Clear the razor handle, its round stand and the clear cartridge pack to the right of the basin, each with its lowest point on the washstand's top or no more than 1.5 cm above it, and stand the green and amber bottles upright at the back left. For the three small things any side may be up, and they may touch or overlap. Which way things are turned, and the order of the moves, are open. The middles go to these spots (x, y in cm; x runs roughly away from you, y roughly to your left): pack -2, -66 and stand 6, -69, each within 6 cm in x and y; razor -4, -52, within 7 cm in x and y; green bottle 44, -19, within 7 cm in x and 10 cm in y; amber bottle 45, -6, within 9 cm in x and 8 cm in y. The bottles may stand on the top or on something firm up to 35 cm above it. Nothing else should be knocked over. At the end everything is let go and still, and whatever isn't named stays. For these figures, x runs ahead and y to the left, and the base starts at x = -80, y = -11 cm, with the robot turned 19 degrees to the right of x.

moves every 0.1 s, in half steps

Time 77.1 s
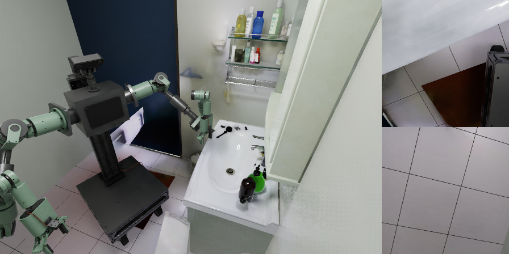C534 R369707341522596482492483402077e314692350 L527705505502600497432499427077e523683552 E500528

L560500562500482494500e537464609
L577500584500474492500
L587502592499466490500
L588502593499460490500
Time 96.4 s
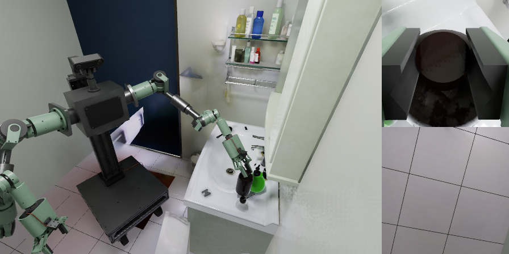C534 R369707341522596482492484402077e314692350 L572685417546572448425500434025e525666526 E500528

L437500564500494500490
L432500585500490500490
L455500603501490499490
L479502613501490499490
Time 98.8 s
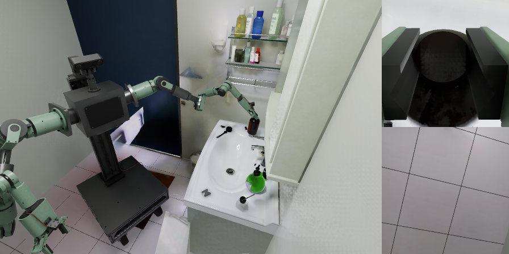C534 R369707341522596482492484402077e314692350 L625685557569572492488501401025e521670608 E500528

L570500577500490500490e504486507
L557504564500494500490
L538524539
L522540523
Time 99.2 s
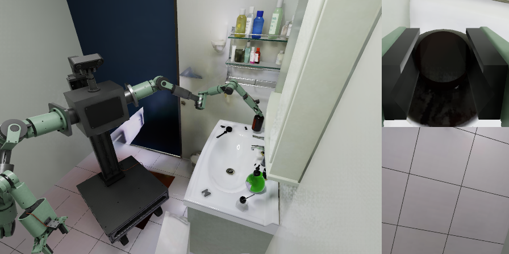C534 R369707341522596482492484402077e314692350 L635688568570571494491501400025e521668609 E500528

L510538510
L501532504
L500522500
L500518500
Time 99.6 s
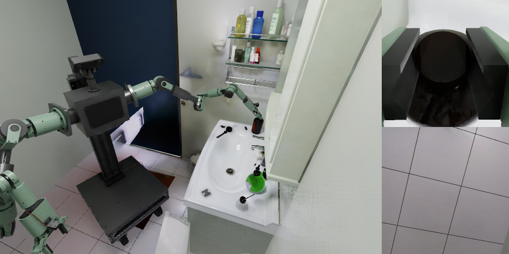C534 R369707341522596482492484402077e314692350 L636694569570571494491500400025e519672609 E500528

L500508500500500500540
L500504500500500500540
L500502500500500500540
L497500500500500500528
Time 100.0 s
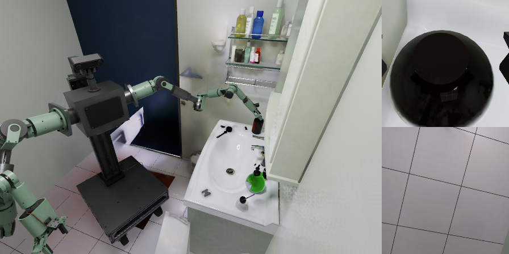C534 R369707341522596482492484402077e314692350 L636694569570571494491500400066e519672609 E500528

L497500500500500500513
L500502500500500500506
hold
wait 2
L492488500
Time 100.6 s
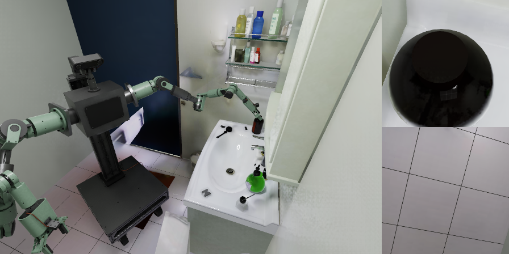C534 R369707341522596482492484402077e314692350 L636694568570571494491500400074e519672610 E500528

L484476501
L463452502
L446430505
L422444503499492504500
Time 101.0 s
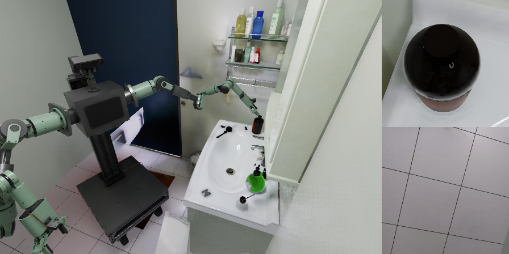C534 R369707341522596482492484402077e314692350 L627683569570571495493500400074e519670612 E500528

L402466497497486508500
L390496493494470520500
L377520488490452530500
L387528484488448534500
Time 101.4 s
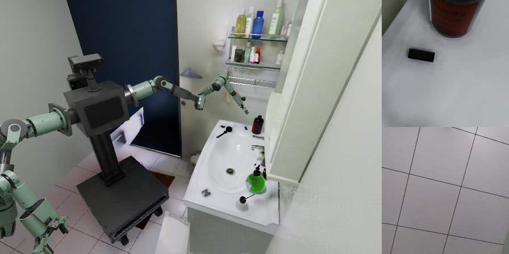C534 R369707341522596482492484402077e314692350 L602684569557582508522495403074e522669606 E500528

L391534483487446535500
L394540483487446535500
L393548481487446535500
L403550483490456530500
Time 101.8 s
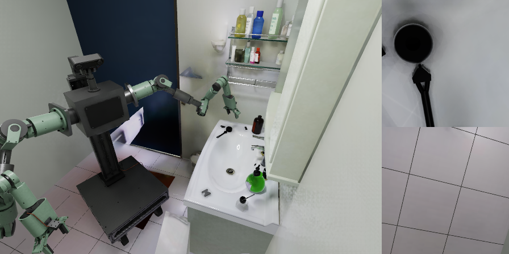C534 R369707341522596482492484402077e314692350 L579693566529594517560496420074e527674590 E500528

L411550483493466524500
L439538489494480514500
L465524492497492506500e489510511
L484510498e495496521
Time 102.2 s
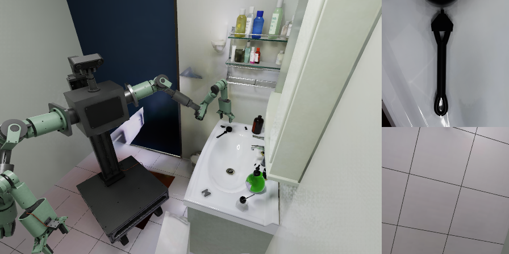C534 R369707341522596482492484402077e314692350 L568701564517597517571500430074e524680585 E500528

hold
hold
hold
hold
L496510496499500501462
